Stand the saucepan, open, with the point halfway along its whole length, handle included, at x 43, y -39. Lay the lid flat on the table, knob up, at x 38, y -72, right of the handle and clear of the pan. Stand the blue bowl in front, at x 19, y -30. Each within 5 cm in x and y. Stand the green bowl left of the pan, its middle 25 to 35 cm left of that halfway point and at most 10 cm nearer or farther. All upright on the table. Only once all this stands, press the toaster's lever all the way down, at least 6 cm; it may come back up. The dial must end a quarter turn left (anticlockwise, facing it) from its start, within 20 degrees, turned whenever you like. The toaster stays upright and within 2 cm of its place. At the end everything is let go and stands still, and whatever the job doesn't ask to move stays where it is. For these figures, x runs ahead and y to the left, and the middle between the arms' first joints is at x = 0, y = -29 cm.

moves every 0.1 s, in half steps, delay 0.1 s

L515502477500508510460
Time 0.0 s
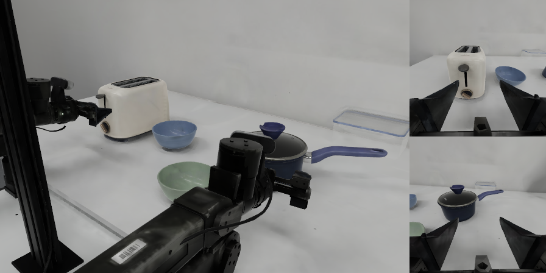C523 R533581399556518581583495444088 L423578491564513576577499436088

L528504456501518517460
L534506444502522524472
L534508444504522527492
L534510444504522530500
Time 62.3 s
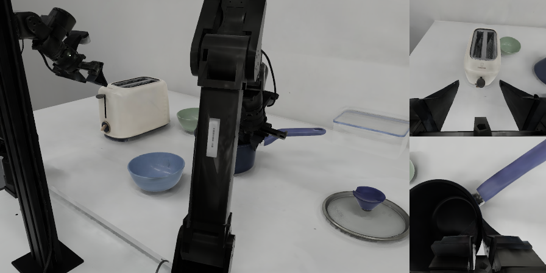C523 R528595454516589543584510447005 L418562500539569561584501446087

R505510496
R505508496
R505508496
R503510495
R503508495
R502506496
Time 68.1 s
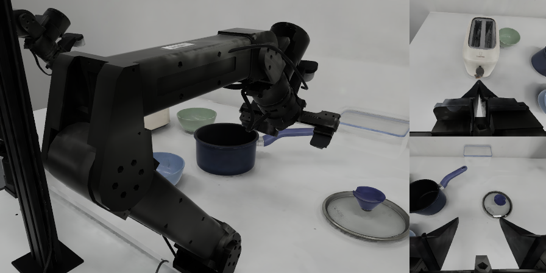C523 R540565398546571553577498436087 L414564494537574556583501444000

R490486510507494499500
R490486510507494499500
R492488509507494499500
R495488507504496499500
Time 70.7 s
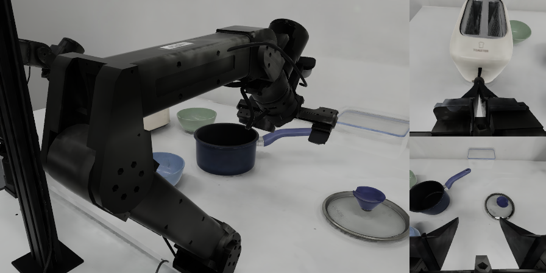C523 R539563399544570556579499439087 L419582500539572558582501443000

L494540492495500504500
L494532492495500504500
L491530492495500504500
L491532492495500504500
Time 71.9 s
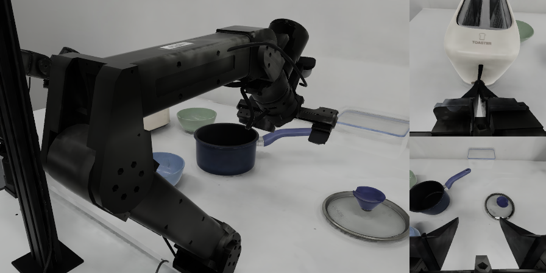C523 R539563399544570556579499439087 L420586502541569560582501443000

L485534481489500509500
L485534481489500509500
L485536481488500510500
L485536481488500510500
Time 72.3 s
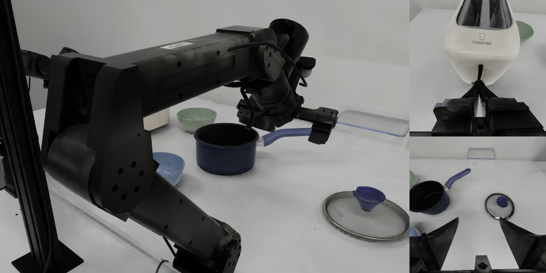C523 R539563399544570556579499439087 L420586502541568560582501443000

L483498480488500510540
L481462477488500510540
L480438475491500508540
L480434475494500505540
L475440469497500503540
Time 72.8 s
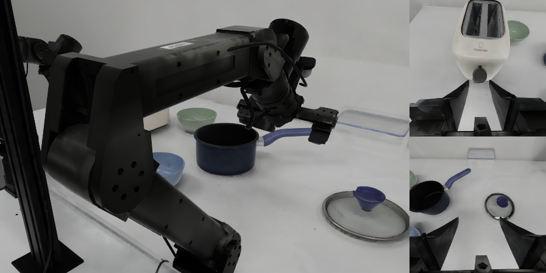C523 R539563399544570556579499439087 L418576498538573557583501444059

L467450460497502503529
L462462454497502503513
L463468452
L462472451
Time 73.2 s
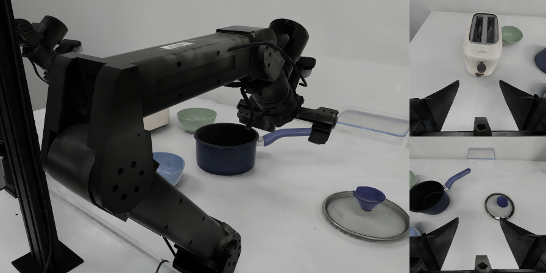C523 R539563399544570556579499439087 L410566490537573558583502444087

L463470452
L479484468
L494498484
L501504494
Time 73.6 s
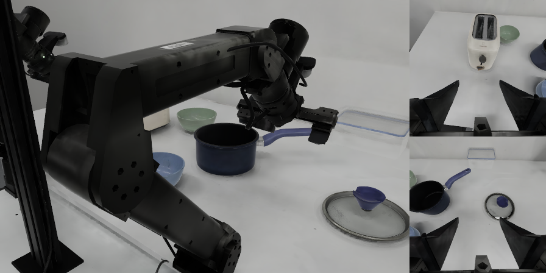C523 R539563399544570556579499439087 L406563485537574557583502444087

hold
hold
hold
hold
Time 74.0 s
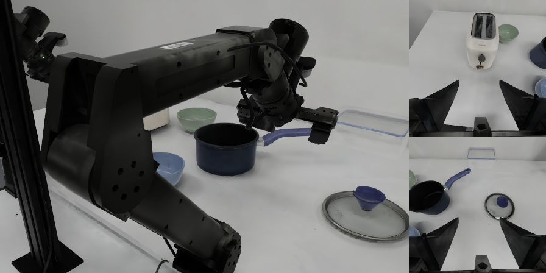C523 R539563399544570556579499439087 L406562485537574556582502443087

hold
hold
hold
hold
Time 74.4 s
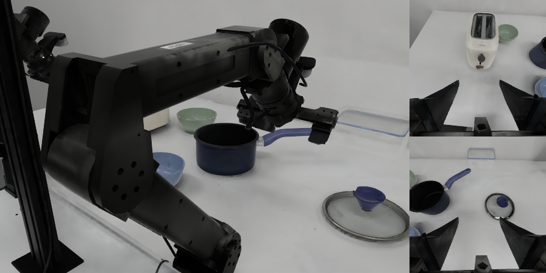C523 R539563399544570556579499439087 L406563485537574556582502443087

hold
hold
hold
hold
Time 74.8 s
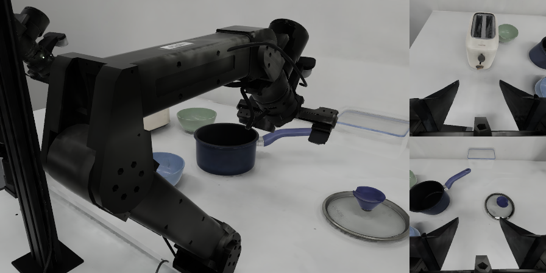C523 R539563399544570556579499439087 L406563485537574556582502443087

hold
hold
hold
hold
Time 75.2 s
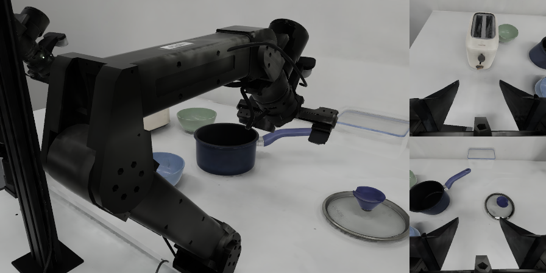C523 R539563399544570556579499439087 L406563485537574556582502443087

done
